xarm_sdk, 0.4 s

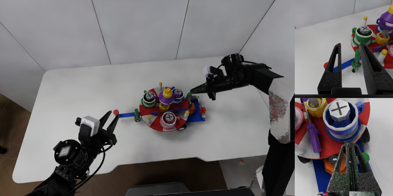R 415 -171 136, 17 81 -57, 96 -26 -9, 0. L 288 161 213, 86 -50 -11, -50 -87 3, 23. Camera 73 61 688, 51 -5 -86, -9 -100 0
right.set_servo_cartesian([414.7, -170.7, 136.4, -170.8, -54.8, 67.1])
right.set_gripper_position(0)
left.set_servo_cartesian([287.8, 160.8, 213.0, 165.2, -83.2, -15.1])
left.set_gripper_position(210)

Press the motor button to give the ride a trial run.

right.set_servo_cartesian([434.4, -186.2, 99.2, -178.1, -65.2, 79.2])
left.set_servo_cartesian([276.3, 257.4, 220.3, 143.0, -88.4, 1.6])
left.set_gripper_position(208)
